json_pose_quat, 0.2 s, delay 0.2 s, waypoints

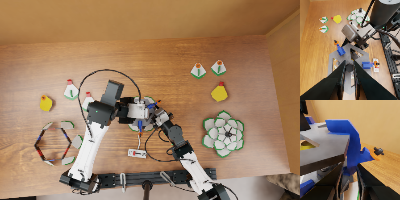R 351 -56 162, 81 53 -26, 56 -83 3, 26. L 329 1 255, -5 -64 -76, -100 7 1, 16. Camera 271 -28 1115, 12 -2 -99, -4 -100 1
{"right": {"position": [0.351, -0.056, 0.162], "rotation": [0.168, -0.756, -0.238, -0.586], "gripper": 0.026}, "left": {"position": [0.329, 0.001, 0.255], "rotation": [0.254, 0.640, -0.687, 0.231], "gripper": 0.016}}

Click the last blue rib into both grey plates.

{"right": {"position": [0.311, -0.084, 0.176], "rotation": [0.162, -0.754, -0.239, -0.590]}, "left": {"position": [0.333, 0.003, 0.251], "rotation": [0.254, 0.642, -0.685, 0.233], "gripper": 0.014}}
